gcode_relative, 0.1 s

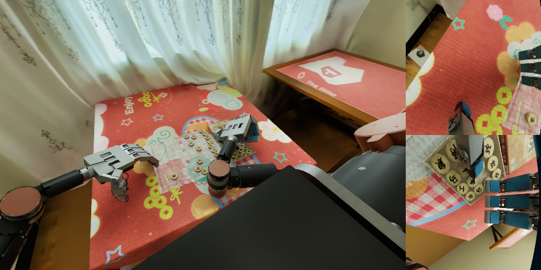R 465 -447 30, -35 -31 -88, -11 95 -29, 15, tips -98 -70 133, -89 -96 125, -64 -112 122, -38 -126 117. L 526 47 32, -3 24 -97, 78 -60 -17, 145, tips -104 36 147, -158 207 126, -127 221 126, -95 234 127. Base. Head -32 46. Camera 120 -32 613, 60 -36 -71, -52 -85 0

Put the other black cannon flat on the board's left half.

T1 G91 G1 X0.0 Y-0.3 Z-1.0 A0.0 B0.0 C0.0 S16.9
T2 G91 G1 X0.0 Y0.0 Z0.0 A0.0 B0.0 C0.0 S144.5
